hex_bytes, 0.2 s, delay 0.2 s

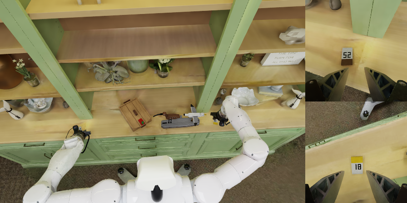R 453 1198 609, 5 98 17, -97 0 26, 44. L -538 1210 518, -24 76 61, 94 3 33, 28. Camera 1265, -2 84 54, 100 2 0

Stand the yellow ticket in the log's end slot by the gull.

8048068097FC8087FA7A58087C68138197F27E3A8A
